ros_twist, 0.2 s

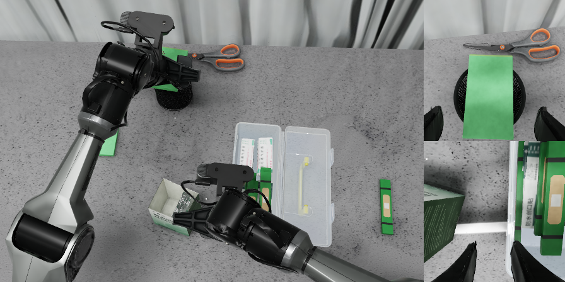R 232 15 72, 26 8 -96, -2 -100 -9, 27. L 513 137 164, 66 -10 -75, -15 -99 0, 75. Camera 3 5 859, 45 4 -89, 4 -100 -2

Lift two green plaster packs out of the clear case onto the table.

right_twist: {linear: {x: 0.004, y: 0.000, z: -0.001}, angular: {x: 0.00, y: -0.01, z: 0.00}}
right_gripper: {position: 0.019}
left_twist: {linear: {x: 0.000, y: 0.000, z: 0.000}, angular: {x: 0.00, y: 0.00, z: 0.00}}
left_gripper: {position: 0.074}
